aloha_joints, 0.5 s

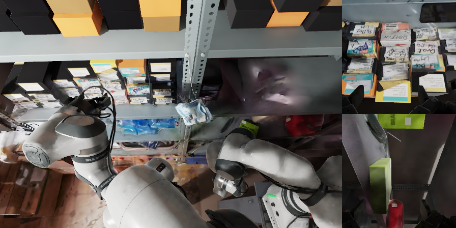R joints 59 93 3 -108 -87 88 110, 326 -253 57, 85 -53 0, 0 1 100, 89. L joints 48 -56 -3 -169 -66 136 -93, 353 512 642, 83 -2 -56, 1 100 -2, 89. Camera -40 216 1252, 45 0 -89, 0 -100 0
[0.845, -0.975, -0.044, -2.946, -1.160, 2.367, -1.624, 1.00, 1.034, 1.616, 0.048, -1.882, -1.522, 1.536, 1.912, 1.00]

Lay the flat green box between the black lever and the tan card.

[0.845, -0.975, -0.044, -2.946, -1.160, 2.367, -1.624, 1.00, 1.028, 1.626, 0.044, -1.875, -1.530, 1.542, 1.914, 1.00]
